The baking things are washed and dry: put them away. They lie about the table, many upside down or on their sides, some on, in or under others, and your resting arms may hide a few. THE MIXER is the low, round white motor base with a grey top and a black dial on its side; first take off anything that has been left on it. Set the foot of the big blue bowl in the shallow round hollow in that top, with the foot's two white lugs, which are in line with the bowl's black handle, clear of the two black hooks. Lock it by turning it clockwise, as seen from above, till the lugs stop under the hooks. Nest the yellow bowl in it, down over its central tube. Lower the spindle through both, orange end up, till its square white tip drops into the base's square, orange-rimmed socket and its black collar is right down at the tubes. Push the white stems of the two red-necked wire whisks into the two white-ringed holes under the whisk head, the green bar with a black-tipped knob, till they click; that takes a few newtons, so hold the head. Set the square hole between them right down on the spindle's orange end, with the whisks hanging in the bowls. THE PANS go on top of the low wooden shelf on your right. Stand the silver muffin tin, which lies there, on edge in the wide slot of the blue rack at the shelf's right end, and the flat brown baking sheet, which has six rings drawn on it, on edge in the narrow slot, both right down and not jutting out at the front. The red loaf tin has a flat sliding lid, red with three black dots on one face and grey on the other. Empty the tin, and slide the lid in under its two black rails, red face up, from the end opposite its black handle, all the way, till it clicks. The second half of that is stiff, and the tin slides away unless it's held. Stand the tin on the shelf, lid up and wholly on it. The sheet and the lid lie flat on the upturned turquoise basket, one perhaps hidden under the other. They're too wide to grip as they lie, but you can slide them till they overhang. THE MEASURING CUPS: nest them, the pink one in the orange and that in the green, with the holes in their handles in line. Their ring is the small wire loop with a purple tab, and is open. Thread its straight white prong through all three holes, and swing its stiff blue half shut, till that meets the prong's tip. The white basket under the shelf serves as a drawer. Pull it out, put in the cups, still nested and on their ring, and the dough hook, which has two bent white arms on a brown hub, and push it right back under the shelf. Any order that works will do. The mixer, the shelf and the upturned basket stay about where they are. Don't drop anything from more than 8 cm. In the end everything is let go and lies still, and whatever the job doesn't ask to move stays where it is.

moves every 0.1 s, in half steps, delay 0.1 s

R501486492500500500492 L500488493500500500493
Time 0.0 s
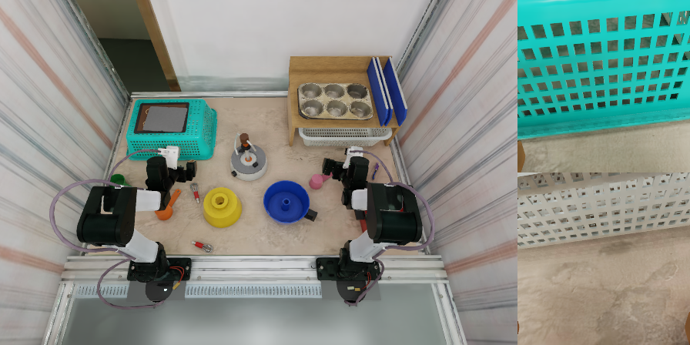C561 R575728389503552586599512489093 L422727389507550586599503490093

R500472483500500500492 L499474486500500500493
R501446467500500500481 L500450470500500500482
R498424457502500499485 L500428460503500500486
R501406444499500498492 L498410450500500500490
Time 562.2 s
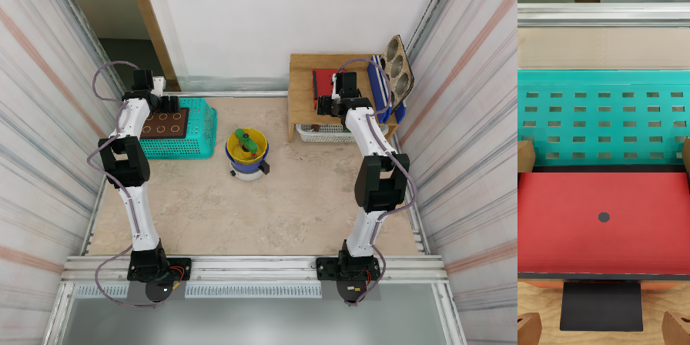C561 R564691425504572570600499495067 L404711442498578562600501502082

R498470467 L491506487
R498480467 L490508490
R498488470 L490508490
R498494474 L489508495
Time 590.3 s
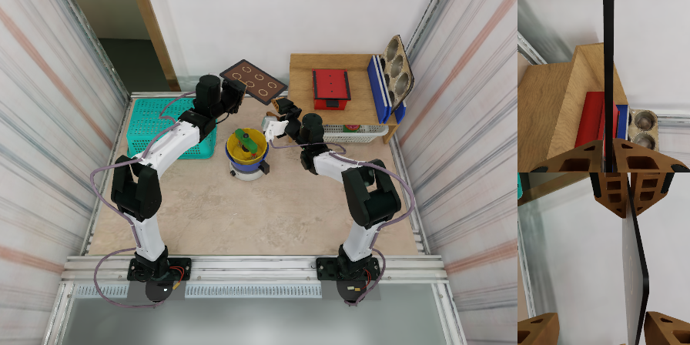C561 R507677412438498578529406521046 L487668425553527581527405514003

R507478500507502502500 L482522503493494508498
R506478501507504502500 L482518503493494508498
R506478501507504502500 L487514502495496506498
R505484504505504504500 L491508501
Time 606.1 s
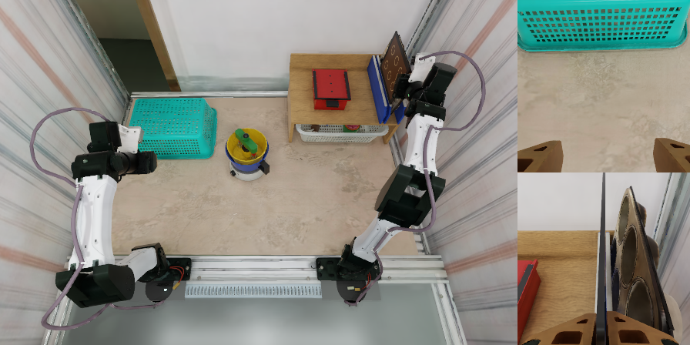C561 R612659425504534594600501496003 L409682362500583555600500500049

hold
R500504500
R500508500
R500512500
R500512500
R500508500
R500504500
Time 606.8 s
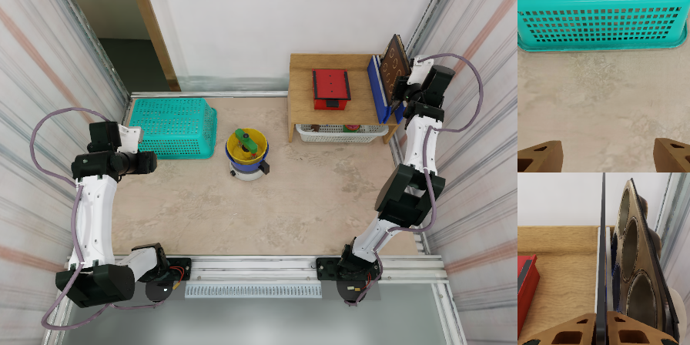C561 R612662425504535594600501496003 L409682362500583555600500500049

R500502500
R500502500
R500504500
R500506500
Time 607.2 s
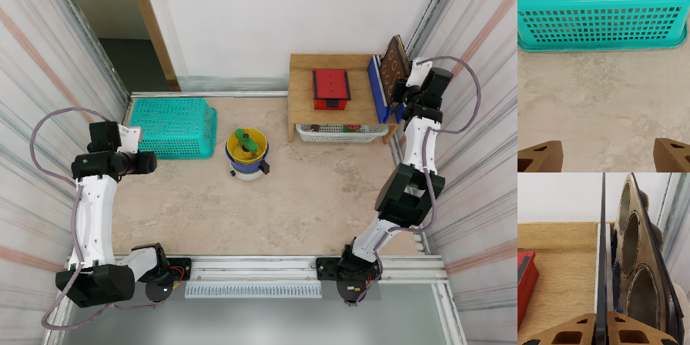C561 R612663425504535594600501496003 L409682362500583555600500500049

R500508500
R500508500
R500504500
R500502500
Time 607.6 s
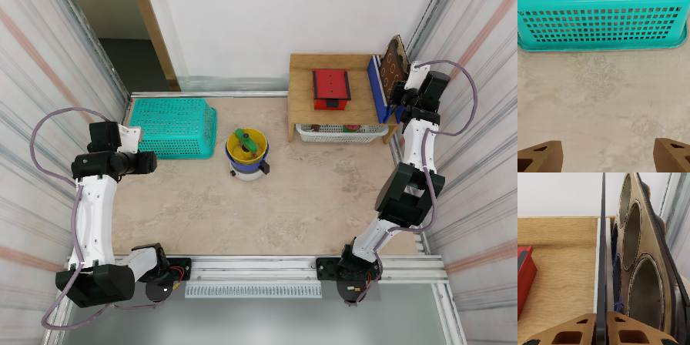C561 R612667425504535593600501496003 L409682362500583555600500500049

R500502500
R499502498
R499506498
R499506498
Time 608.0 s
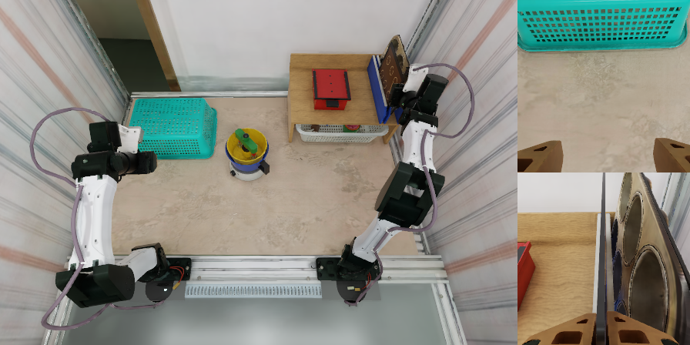C561 R612669425504535593600501496003 L409682362500583555600500500049

R500502500
R500500500
R498500501
R498502501
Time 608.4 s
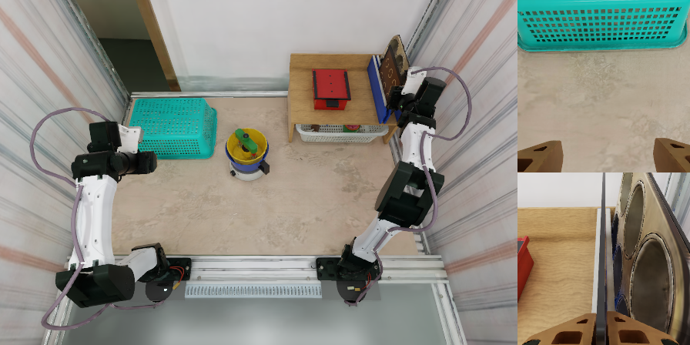C561 R612672425504535594600501496003 L409682362500583555600500500049

R500504500
R500506500
R498506501
R498508501
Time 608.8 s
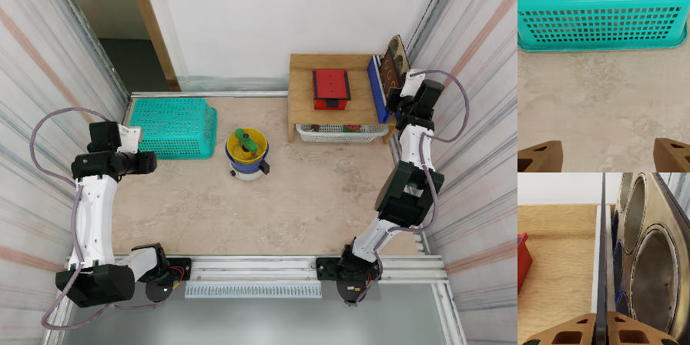C561 R612674425504535594600501496003 L409682362500583555600500500049

R498508501
R498508501
R498508501
R500508503
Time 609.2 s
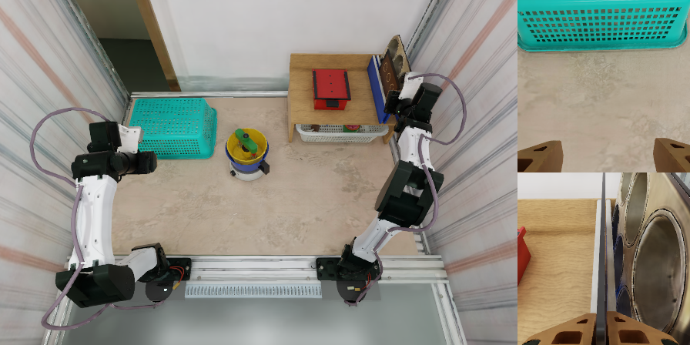C561 R612676425504535594600501496003 L409682362500583555600500500049

R500508503
R500510503
R500510503
R500510503
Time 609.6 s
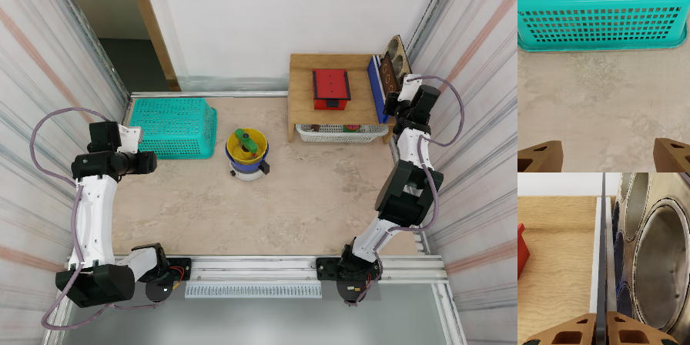C561 R612678425504534594600501496003 L409682362500583555600500500049

R498512501
R498514501
R498514501
R498512501
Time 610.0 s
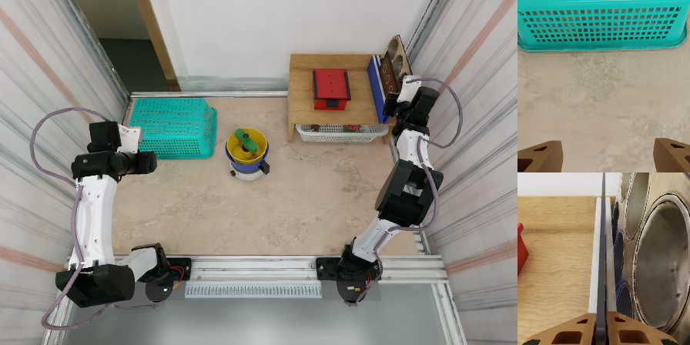C561 R612678425504533594600500496003 L409682362500583555600500500049

R498512501
R498510501
R498510501
R499510498
R499510498
R499510498
R499510498
R499510498
R499510498
R500508500
R502508499
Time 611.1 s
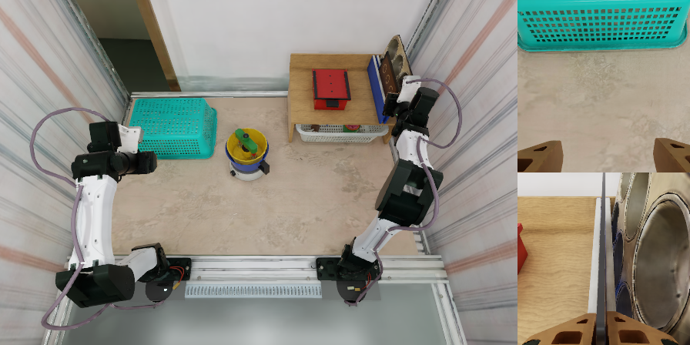C561 R612678425504532594600500496003 L409682362500583555600500500049

R502508499
R502508499
R499508498
R499508498
R500508500
R502508499
R502508499
R500508500
R499508498
R500508500
R502508499
R502508499
R499502498498500501514
R499498498498500501511
R500498500498500501521
R509486499502504499512
R514478499505506496508
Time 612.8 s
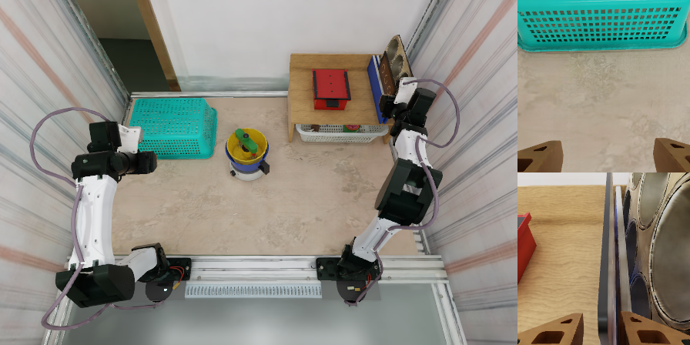C561 R608682425499536593600503500024 L409682362500583555600500500049

R523474498506508495500
R522472499508508494500
R524472499508508494500
R522474499508508494500
R522474499508508494500
R521472492508508494500
R520472483506508495500
R519470476506506495500
R519470469506506495500
R519468461506506495500
R516466458506506495500
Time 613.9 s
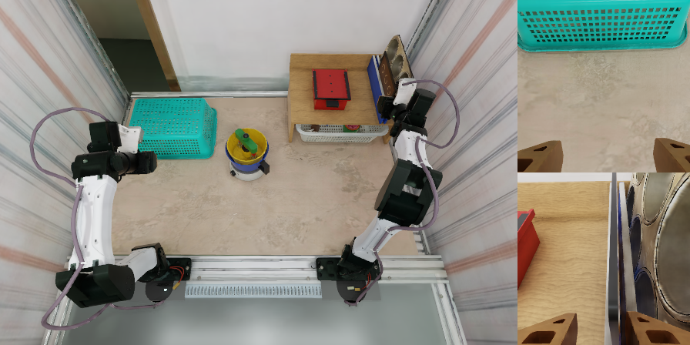C561 R609682423500537593600503499025 L409682362500583555600500500049

R515466459506506495500
R508466460506504495500
R490466460506498495500
R479466458508494497500
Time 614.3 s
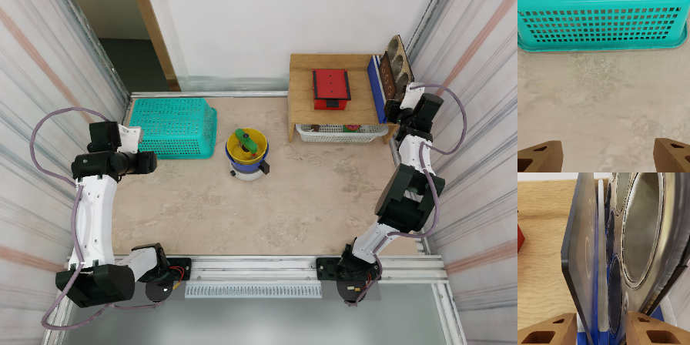C561 R614681419506537593600502492025 L409682362500583555600500500049

R466464443508490497500
R458458432508486497500
R447458420508488497500
R437460414506488498500
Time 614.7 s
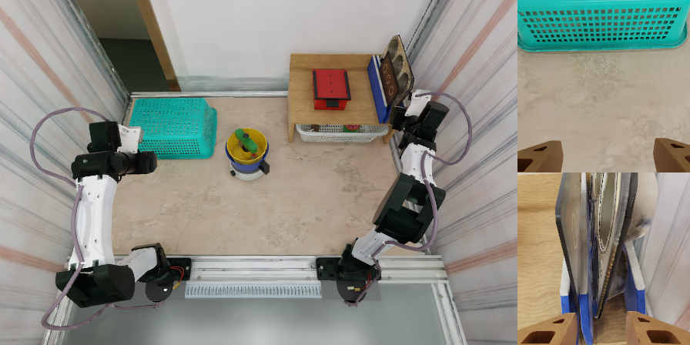C561 R617680410512537592599501487025 L409682362500583555600500500049

R425472414503490500500
R422482413501494502500
R434488437
R436494440497496502500
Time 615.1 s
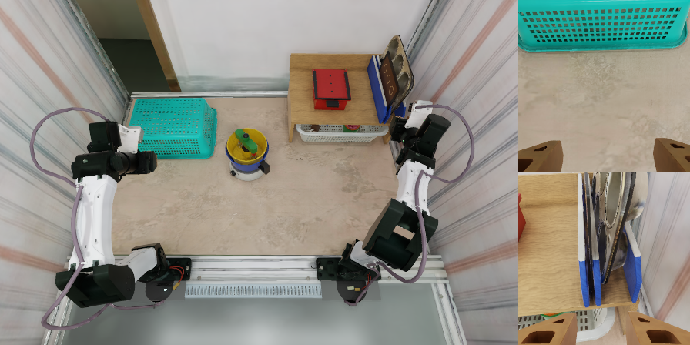C561 R612676396515536592599500484025 L409682362500583555600500500049

R441496447496498505500
R439502448496496505500
R439498453499496506500
R442498461499494506500
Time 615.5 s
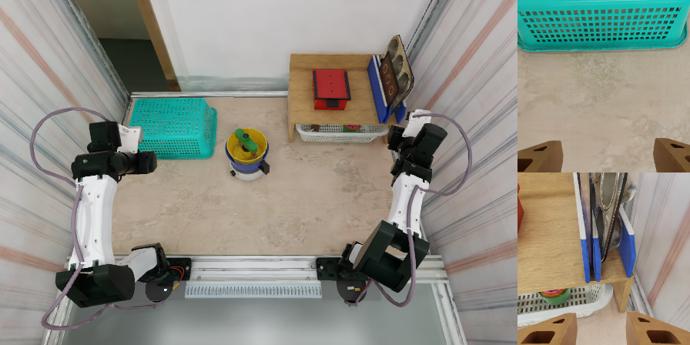C561 R609676387521538590598498478025 L409682362500583555600500500049

R445502466498492507500
R449500471498492507500
R453502483500490507500
R452502485500488507500
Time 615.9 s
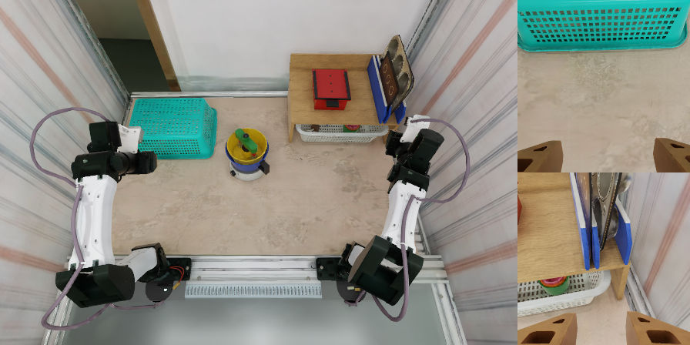C561 R607675381525539589597497474025 L409682362500583555600500500049

R452502485500488507500
R450500482502488506500
R448496483504488505500
R449498485504488505500
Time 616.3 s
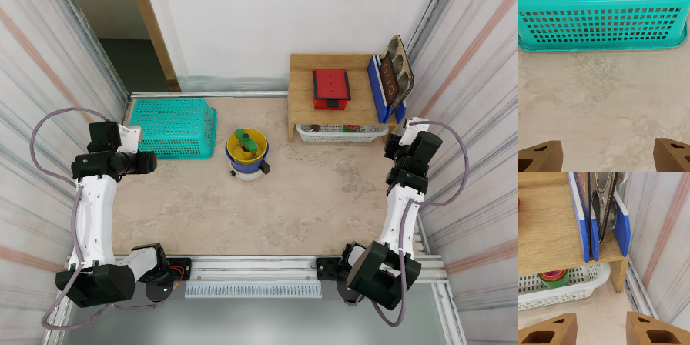C561 R606676379526540588596498473025 L409682362500583555600500500049

R453498490502488506500
R457498492502488506500
R458498496502486506500
R459496498505486506500
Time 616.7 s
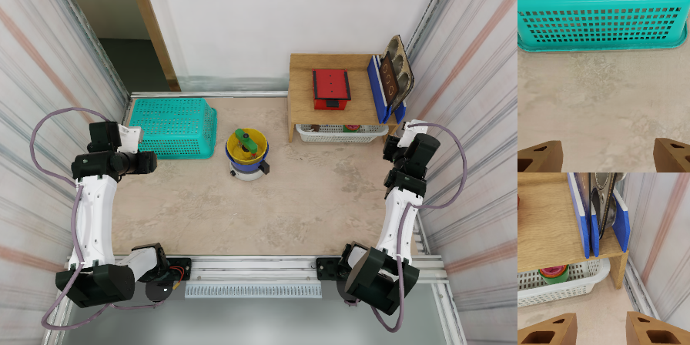C561 R605676378527541587596497472025 L409682362500583555600500500049

R457494499505484506500
R457494499506484505500
R466494500505486504500
R474498502502488503500
